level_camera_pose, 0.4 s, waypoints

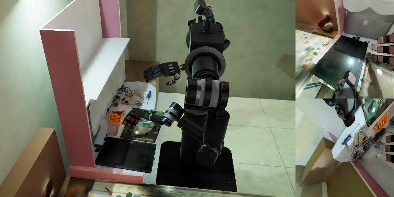R 121 1184 1976, -40 67 -62, -88 -9 46, 117, tips -36 85 166, 68 209 226, 63 236 201, 63 256 169. L -41 1222 1392, 22 92 33, 96 -14 -24, 110, tips -32 -94 160, 37 -210 207, 32 -236 182, 30 -254 150. Camera 1361, 0 56 83, 100 0 0
R530796744460567438412491546117t500500500i500500500m500500500r500500500 L490806598522592533596486476110t500500500i500500500m500500500r500500500

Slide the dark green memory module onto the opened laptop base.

R530796744460567438412490546117 L491805595522592533596486476117t499501501i517493504m518492504r517492503
